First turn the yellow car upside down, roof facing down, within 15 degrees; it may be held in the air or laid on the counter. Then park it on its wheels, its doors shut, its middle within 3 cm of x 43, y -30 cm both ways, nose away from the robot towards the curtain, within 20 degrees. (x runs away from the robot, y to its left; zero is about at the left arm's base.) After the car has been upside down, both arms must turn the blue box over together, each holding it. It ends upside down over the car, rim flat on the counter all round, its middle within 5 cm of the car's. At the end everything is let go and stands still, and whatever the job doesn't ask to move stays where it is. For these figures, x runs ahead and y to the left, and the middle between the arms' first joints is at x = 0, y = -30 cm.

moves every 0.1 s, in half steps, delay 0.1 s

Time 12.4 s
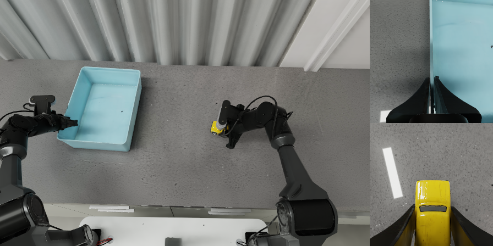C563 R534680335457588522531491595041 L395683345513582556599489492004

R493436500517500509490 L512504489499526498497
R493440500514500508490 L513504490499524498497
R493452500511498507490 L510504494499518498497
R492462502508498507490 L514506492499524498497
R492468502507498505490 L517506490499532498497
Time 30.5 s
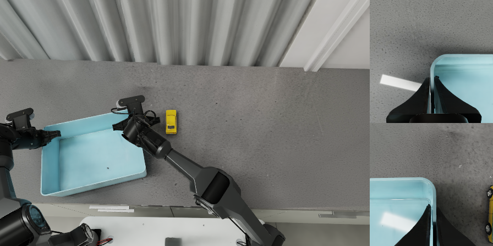C563 R458683346481581556597507523004 L383684326500592539597489524004

hold
R501478509508498502508 L506482506508498502497
R503458521515496503500 L510464513515496503497
R515434526518496503500 L521438520529498506497
R524420526516494504500 L528424525537498509497
R535408524512494505500 L537408527549500513497
R540404521510494506500 L542400529556502517497
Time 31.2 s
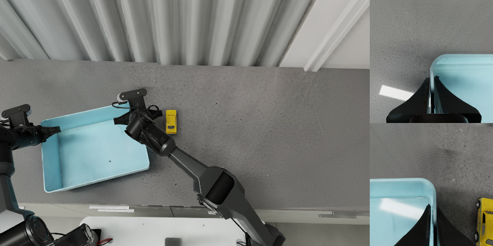C563 R460674350478575562596507525005 L386674329495585553596490525004

R542408513507494505500 L541394527562504520497
R543412507505494504500 L541390527565506525497
R541420507506492506500 L537392525566504527497
R536424507507492508500 L535390524565504529497
R525434516511490507500 L527398526563500529497
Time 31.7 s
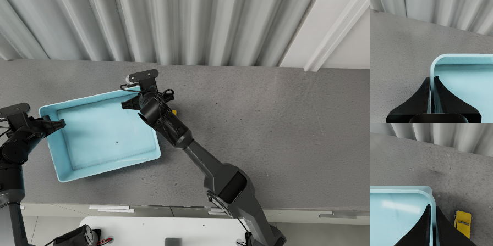C563 R470655354474570566596508528004 L396654332488556582598492520004

R516442523515490510500 L519406529561498530497
R505444536522490510500 L509418536556494525497
R494442550532488512500 L501426538553492520497
R490446559537486513490 L498432540548488519497
R489450562537486513496 L499438542545486518497
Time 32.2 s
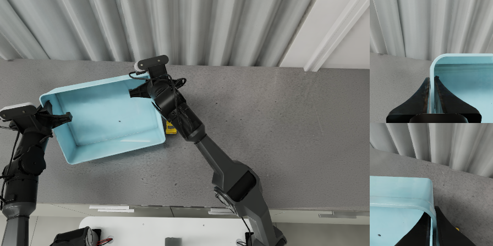C563 R475644360469561573594508533004 L401641338483524596598497518004

R489460569539486512497 L500456548536486514508
R488468571541486511497 L500470548528484512500
R485480575543484510497 L498490549516482507500
R486486577544484509497 L498502552508482507500
R492492571544484509497 L502508552504484507500
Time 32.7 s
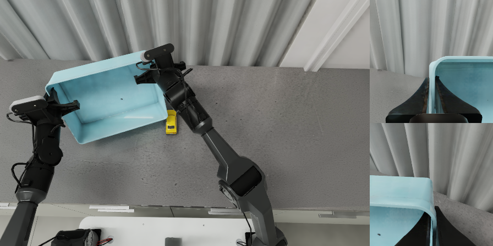C563 R476639375461540583591503541004 L404639346478509597597494523004

R498492565543486510497 L507508552502486508500
R509494555540488509497 L516508548502488511500
R516494548536490511497 L522506547502488511500
R530490536533492513497 L529492543510492517500
R538484526529496514497 L534480538517494522500
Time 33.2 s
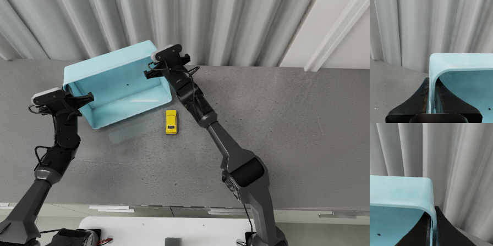C563 R480644388455520587588497547004 L410647356473515595595491529005

R544478516527498515497 L536468535526498525490
R551466508530502515497 L540456534530500524496
R555458499533506513497 L541448532535504524496
R558456492534508515497 L543442531536506523496
R560454484534510515497 L544440528538508522496
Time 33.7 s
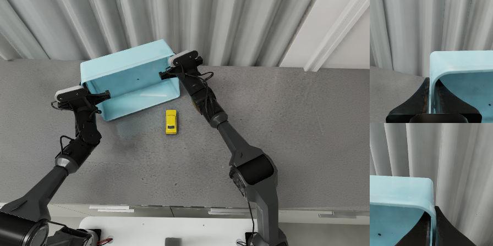C563 R491649392455508589589498545004 L420651362475508596597496526004

R561452479534512515497 L545440527540510521496
R562452471535514512497 L545440523539512519497
R562452467534516511497 L546440520540512518497
R560454463533518509497 L547444517539512517497
R561460462532518507497 L548450516538514515497
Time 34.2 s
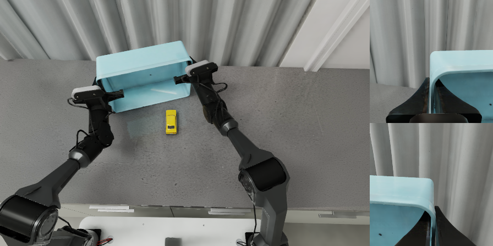C563 R505650389464495593593499536004 L431651367484497599599500516004

R558470460527518507497 L547456514536514511497
R558482460525518507497 L548466512534516511497
R553492460521518504497 L545476511530516508497
R552502461517518502497 L545488511527516507497
R546510464513516502497 L543496510524514505497
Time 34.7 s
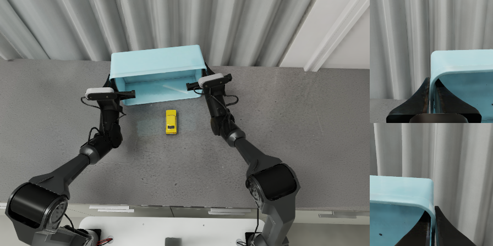C563 R518650382476483596597497524004 L441651370496486599600501505004

R541520467509514499497 L537504509519514505497
R531526473504512500497 L530510508515512505497
R525530479502510499497 L526516508512510505497
R512528489497506499496 L516514507509506504497
R504528495 L507512508507504505497
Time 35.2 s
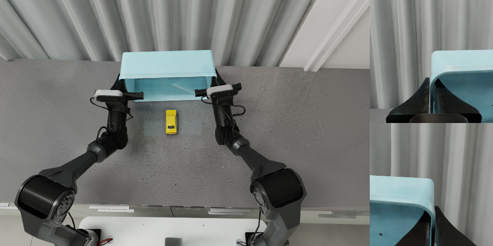C563 R526650376485476596599497515004 L449651371504479598600501497004

R498528501 L501512506506504506497
R497528502 L501512506506502506497
R495528503 L499512505505502504497
R495528503 L499512505505502504497
R495526503 L499512505505502504497
R495524503 L499512505505502504497
R497530483494500497506 L499518487504502507506
R498534464494500497500 L500522468502502508500
R498542448490502494500 L502530451498500508500
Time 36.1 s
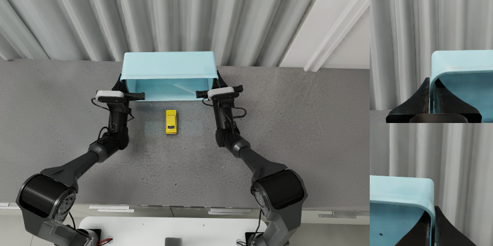C563 R527650373486474596599496514004 L450651369504478597600501496004

R498546448484502493500 L502536443494500510500
R499552450480502493500 L501540442491500512500
R498560453477502492500 L502548443487500514500
R498566453474502492500 L503556445485498513500
R497572455473502490500 L502562448483498514500
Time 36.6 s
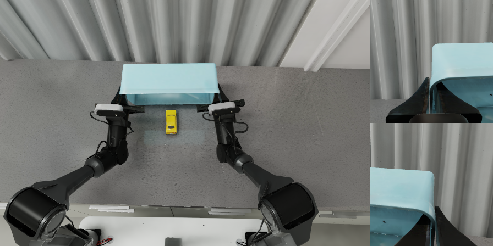C563 R528653360487479597599495512004 L450654357503483599600502497004

R498578457471502489500 L503568452480498514500
R498580460471502489500 L503572452480498514500
R498586460469506499507 L504576454480496505507
R496590461468508509500 L504580454481494495500
R496594456469504506500 L505582449482498497500
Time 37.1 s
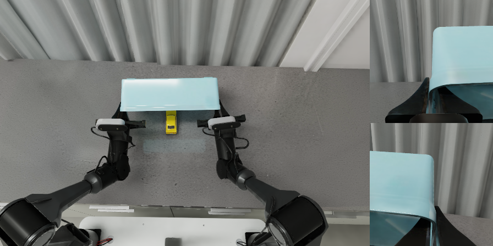C563 R528660350490489599599496510004 L450661347499493600600501501005

R494592450471498503500 L507582443483504503500
R494592450471492498500 L508582445481510506500
R494586453472488500500 L508576449482514505500
R493580463473486502540 L510570457485518506539
R489580469475482501540 L511568464485522506539
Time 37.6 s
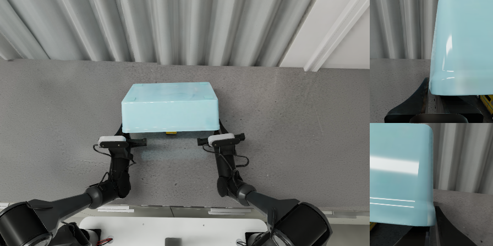C563 R528676338487506599599498513018 L451678335502511599600497498018

R494568478480484498536 L508550470493520508536
R499552487486488496516 L508530477502518511517
R504550491486492496506 L508526482502516512506
R508554493484496496500 L505530485502514511500
R510556497484500496500 L506532490500510512500
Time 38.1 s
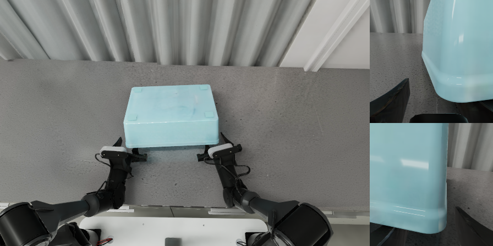C563 R526686332476518595597499525054 L452690329510524597599495491054

R510558501483502494500 L505532493498508513500
R511554503483504494500 L504528495498508513500
R511552503483506494500 L499528498498506513500
R514544504483506494500 L494520501500504512500
R515538503485506495500 L492512502500504512500
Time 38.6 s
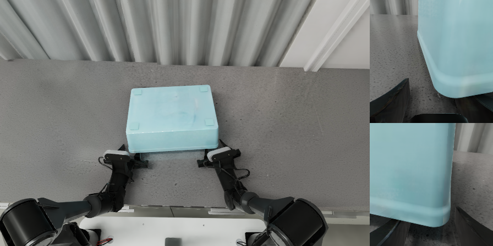C563 R526695329475530592596499527055 L453699325513535593599496488054

R516528496488506495500 L493502495504504511500
R516518488491506496500 L491494489507502512500
R517512481494506497500 L493492479509502511500
R515508478496508498500 L492492474510502510500
R515508473498508497500 L491490473511502512500
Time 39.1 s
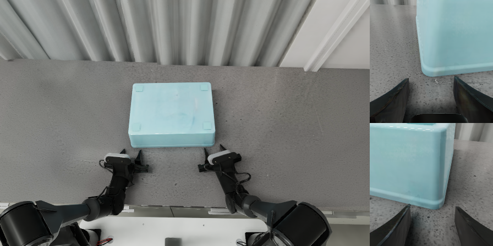C563 R527698325475536590596500527055 L453701321513540590599495487054

R516508472498506497500 L490488471513502511500
R517498474500504496500 L490480471514504513500
R515490478 L490472474514506513500
R513482483502504496500 L488462484518506515500
R513482486501504495500 L490454490521504516500
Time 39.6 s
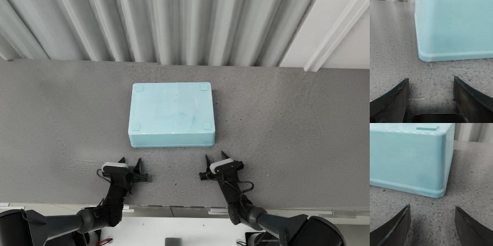C563 R528695317474534590596502528055 L453699312516541590599492486054

R510494494499504494500 L490464499519504517500
R510506501496504493500 L489474509519502517500
R508516507496504493500 L489480513519502517500
R507518508496504493500 L492482514519502517500
R507518508496504493500 L493480516519502517500
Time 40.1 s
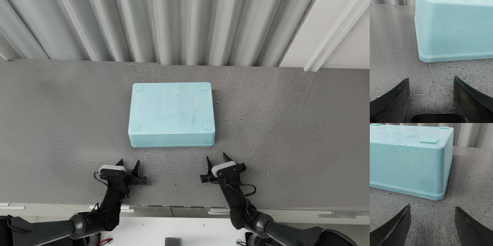C563 R528692315473533591596501528055 L453696310516541590599492486054

R507516508496504493500 L493480516519502517500
R507514508496504493500 L494484513517502513500
R505508509 L494488510513502511500
R501504506 L495492507508500507500
L499494505
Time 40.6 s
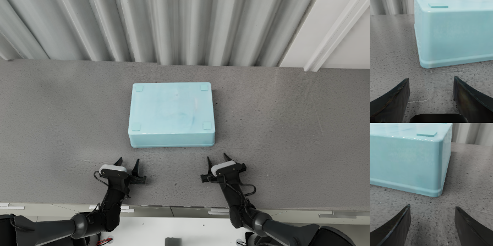C563 R529694315476535590596499526055 L453694312515535592599499484054

L499498503
hold
hold
hold
hold
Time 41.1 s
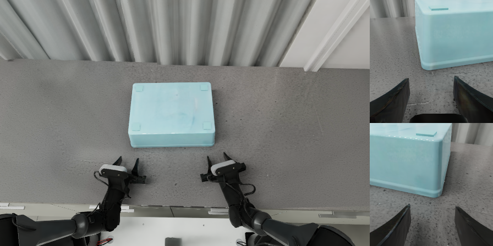C563 R529694316476535591597499526055 L453694312514534593599501484054

hold
hold
hold
hold
hold
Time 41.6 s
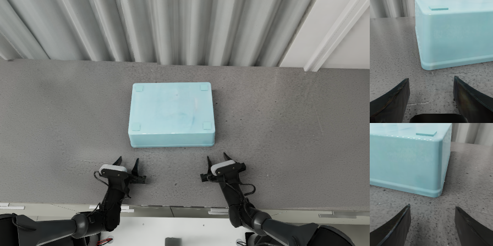C563 R529694316476535590597499526055 L453694312514534593599501484054

hold
hold
hold
hold
hold
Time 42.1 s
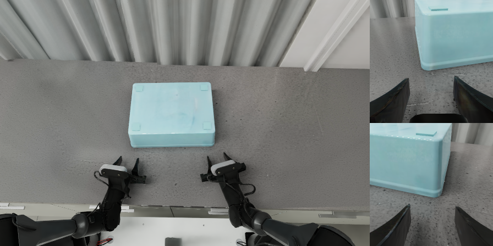C563 R529694316476535590597499526055 L453694312515534593599501484054

done
